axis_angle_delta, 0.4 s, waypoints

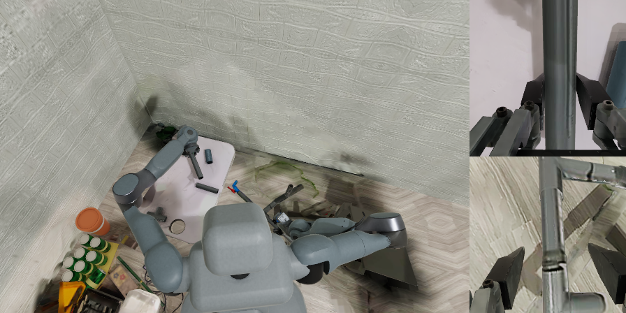R 272 -239 -110, 36 14 -92, 61 -78 12, 61. L 657 193 68, 25 7 -97, 29 -96 0, 27. Camera -124 7 1359, 50 -3 -86, -10 -99 -2

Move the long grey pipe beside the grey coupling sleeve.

right position: 0.0 0.0 0.0; rotation: 0.66 0.46 0.59 0.1; gripper: 6.2
left position: 3.3 0.1 -2.2; rotation: 0.05 -0.46 0.89 0.5; gripper: 0.0
